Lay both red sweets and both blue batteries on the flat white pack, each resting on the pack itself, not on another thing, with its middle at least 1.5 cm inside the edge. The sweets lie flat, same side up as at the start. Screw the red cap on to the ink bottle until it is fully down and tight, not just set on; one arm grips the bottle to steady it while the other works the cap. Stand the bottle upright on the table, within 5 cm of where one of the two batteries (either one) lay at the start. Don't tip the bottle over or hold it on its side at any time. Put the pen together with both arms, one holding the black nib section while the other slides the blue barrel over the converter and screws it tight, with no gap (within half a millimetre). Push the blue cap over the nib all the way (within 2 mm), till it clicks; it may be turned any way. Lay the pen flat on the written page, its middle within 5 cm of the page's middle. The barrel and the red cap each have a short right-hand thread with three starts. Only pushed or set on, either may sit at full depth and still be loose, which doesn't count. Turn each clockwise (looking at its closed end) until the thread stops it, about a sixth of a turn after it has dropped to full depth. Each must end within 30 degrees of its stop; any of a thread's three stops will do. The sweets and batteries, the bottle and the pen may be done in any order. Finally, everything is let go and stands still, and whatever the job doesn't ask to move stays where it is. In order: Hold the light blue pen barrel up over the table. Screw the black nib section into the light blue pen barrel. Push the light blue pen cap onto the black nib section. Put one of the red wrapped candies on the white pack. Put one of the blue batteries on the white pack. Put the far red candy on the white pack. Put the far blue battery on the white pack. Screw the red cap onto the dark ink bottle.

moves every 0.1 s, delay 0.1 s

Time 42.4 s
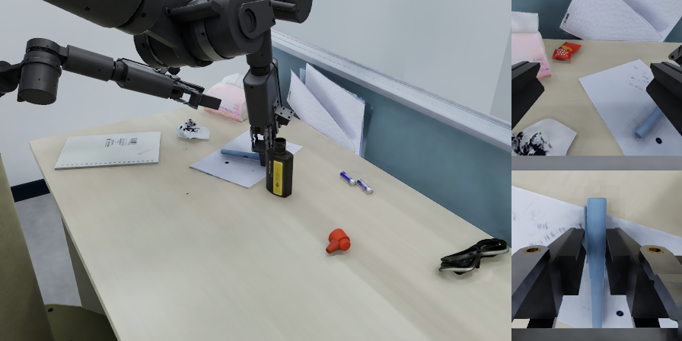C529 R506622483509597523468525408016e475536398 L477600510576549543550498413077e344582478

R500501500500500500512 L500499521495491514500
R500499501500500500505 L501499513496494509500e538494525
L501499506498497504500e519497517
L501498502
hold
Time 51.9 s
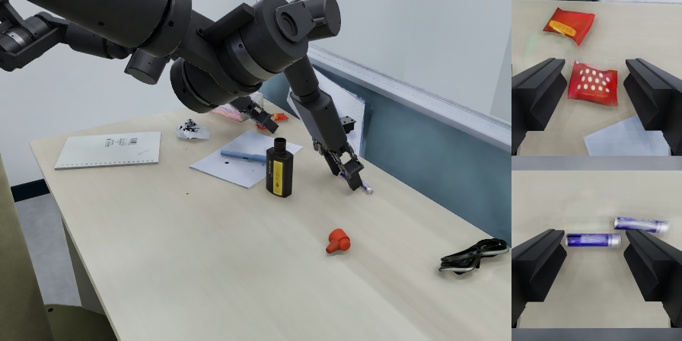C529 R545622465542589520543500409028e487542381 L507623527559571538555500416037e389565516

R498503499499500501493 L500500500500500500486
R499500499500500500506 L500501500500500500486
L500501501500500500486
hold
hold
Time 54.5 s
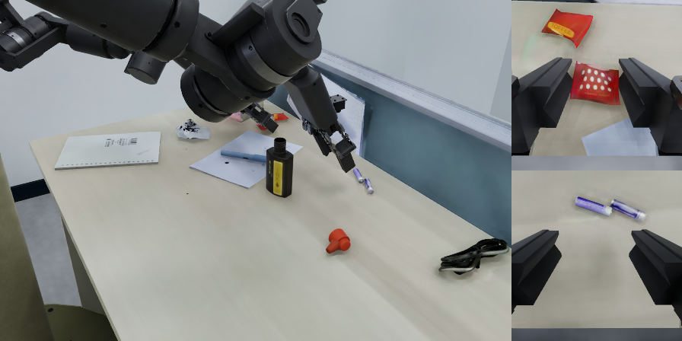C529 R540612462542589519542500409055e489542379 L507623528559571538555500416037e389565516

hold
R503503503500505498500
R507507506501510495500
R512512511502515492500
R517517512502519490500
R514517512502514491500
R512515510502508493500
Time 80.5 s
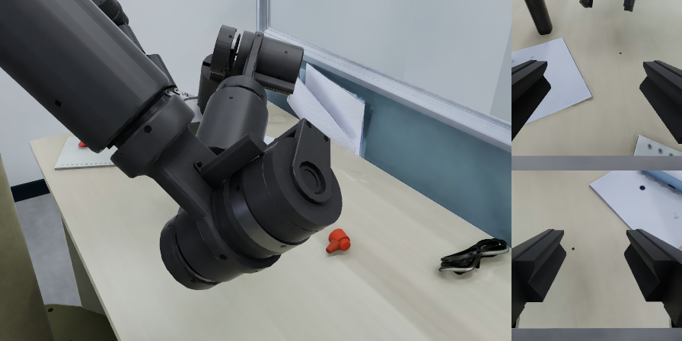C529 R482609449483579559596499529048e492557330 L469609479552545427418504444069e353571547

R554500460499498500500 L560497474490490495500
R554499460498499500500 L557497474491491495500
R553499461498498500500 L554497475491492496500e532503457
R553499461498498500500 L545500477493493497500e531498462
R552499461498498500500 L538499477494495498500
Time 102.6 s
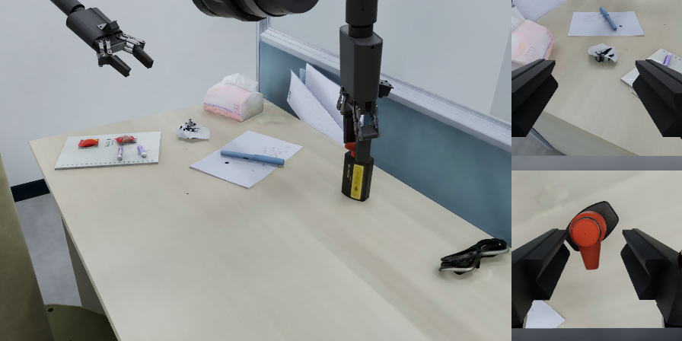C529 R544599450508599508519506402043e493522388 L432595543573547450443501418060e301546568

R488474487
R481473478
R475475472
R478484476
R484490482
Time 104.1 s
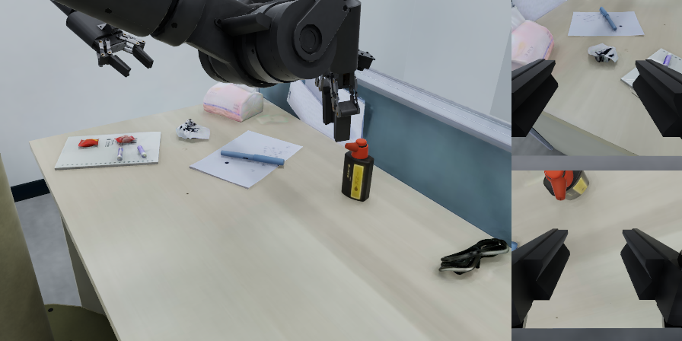C529 R532584437508599508519506402043e495534378 L432595543573547450443501418060e301546568

hold
hold
hold
hold
hold
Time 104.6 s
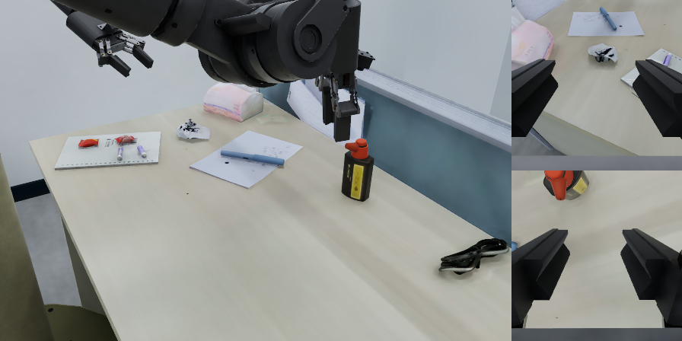C529 R532584437508599508519506402043e495534378 L432595543573547450443501418060e301546568

done
